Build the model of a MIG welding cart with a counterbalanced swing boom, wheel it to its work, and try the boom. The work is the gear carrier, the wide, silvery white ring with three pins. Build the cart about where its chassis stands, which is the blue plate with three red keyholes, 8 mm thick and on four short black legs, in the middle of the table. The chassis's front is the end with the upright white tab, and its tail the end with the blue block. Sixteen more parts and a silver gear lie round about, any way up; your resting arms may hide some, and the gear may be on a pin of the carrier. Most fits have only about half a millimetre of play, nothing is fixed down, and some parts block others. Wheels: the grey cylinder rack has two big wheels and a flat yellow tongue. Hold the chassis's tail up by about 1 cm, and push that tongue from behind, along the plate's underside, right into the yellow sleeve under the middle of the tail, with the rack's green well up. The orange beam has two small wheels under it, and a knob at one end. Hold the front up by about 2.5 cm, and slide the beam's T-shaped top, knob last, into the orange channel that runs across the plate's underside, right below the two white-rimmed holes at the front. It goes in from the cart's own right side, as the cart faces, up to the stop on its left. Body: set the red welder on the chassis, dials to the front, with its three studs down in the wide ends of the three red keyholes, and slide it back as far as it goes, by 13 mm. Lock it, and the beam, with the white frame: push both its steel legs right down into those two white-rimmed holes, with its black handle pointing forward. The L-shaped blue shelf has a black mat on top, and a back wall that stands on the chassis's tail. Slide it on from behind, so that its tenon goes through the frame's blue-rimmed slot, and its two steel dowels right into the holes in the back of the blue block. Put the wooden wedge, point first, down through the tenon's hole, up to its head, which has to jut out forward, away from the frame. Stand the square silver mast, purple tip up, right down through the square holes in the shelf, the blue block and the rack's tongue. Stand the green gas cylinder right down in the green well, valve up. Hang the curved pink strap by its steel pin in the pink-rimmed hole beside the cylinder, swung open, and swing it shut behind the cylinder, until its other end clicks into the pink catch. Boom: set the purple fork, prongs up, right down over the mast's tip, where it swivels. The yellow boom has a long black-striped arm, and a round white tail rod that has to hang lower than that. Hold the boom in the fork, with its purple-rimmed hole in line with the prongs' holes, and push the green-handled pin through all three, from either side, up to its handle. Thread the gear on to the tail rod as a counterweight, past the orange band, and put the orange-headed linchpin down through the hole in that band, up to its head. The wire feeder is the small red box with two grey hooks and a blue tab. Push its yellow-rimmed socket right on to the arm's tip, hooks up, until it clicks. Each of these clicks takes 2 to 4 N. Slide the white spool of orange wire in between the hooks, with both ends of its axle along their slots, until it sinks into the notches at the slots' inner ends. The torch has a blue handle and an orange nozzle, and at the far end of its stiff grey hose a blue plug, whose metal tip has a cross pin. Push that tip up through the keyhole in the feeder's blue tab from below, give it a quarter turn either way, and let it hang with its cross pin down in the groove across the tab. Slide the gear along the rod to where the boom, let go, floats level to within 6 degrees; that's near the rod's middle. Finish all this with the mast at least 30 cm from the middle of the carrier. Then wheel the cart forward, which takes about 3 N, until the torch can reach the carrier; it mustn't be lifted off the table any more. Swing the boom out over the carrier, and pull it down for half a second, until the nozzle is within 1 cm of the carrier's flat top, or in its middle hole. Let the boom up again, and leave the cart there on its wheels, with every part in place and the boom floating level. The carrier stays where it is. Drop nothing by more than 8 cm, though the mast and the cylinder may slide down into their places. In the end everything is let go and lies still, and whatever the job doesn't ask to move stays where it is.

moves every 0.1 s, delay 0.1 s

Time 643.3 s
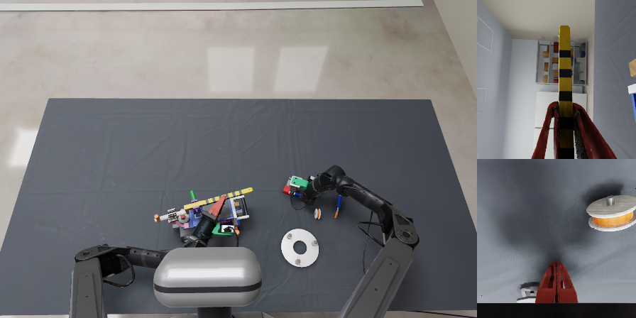C563 R568801360477597508461498408000 L493744340549499587503600499012

R500491500
R500481500
R501472501
R503466502
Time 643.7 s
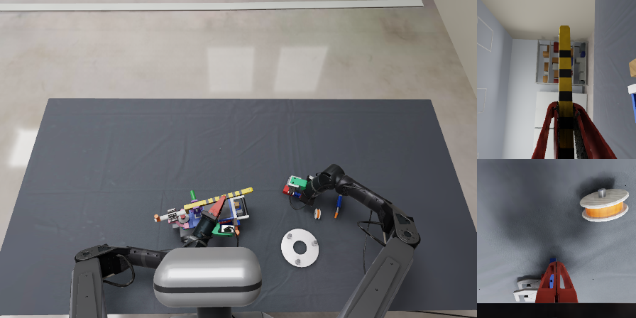C563 R567797359477597507462498408000 L493744340549499587503600499012

R504465502
R503477502
R503490501
R502498499
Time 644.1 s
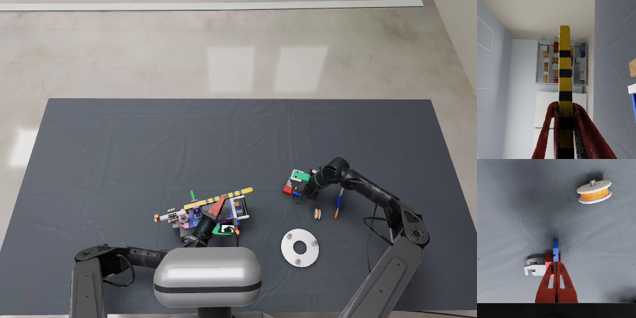C563 R567787361477597508462499408000 L493744340549499587503600499012

R502500499
R502500499
R502499499
hold
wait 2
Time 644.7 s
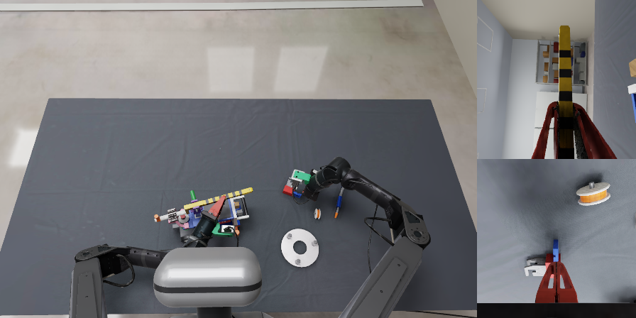C563 R568787360477597508461499408000 L493744340549499587503600499012

hold
R500500500500500500534
R500500500500500500534
R500500500500500500525
R500500500500500500507
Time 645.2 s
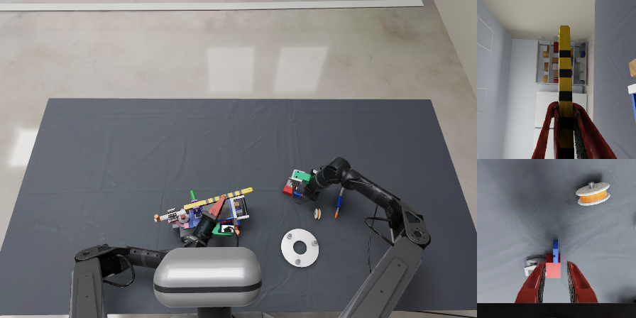C563 R568787360477597508461498408030 L493744340549499587503600499012

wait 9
R503504499
R508510497
R510513496
R507509498
